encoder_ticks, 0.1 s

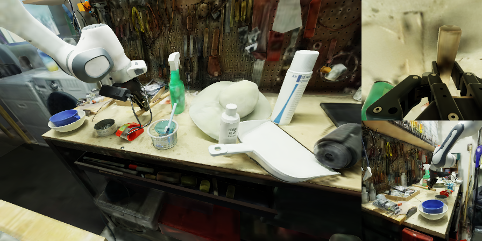R joints -16 16 -5 -128 6 161 -11, 581 -222 52, 29 -8 -95, 28 96 1, 23. Camera 66 -569 365, 79 27 -55, 28 -96 -8
1865,2225,1996,590,2115,3883,1927,23

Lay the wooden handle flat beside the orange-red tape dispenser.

1978,2153,1925,529,1980,3851,2213,0
